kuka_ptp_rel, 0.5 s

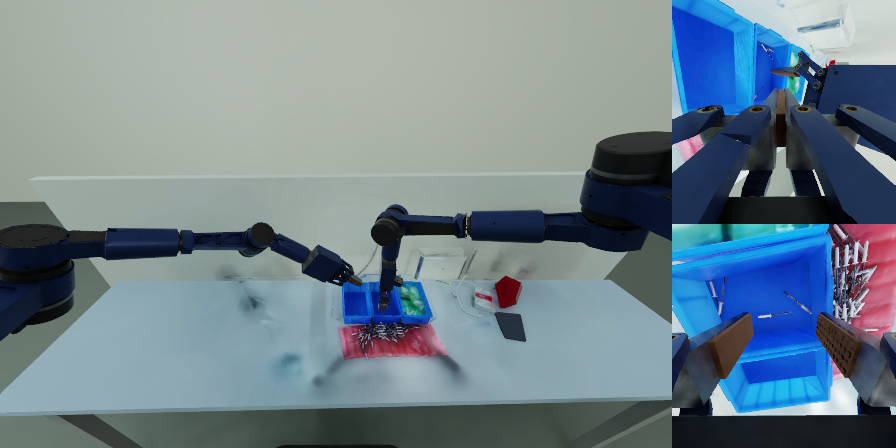R joints -2 74 -63 -84 -73 -19, 518 -153 69, 1 0 -100, -99 17 -1, 57. L joints 11 66 -66 39 -28 152, 518 -65 160, 12 -77 -63, 10 -62 78, 0. Torso joints 30. Base. Camera 18 1 696, 84 0 -54, 0 -100 0

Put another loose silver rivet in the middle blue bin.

R: PTP_REL {A1 0.00, A2 -1.10, A3 -5.34, A4 -1.29, A5 -0.09, A6 19.68}
R: GRIP(56.2)
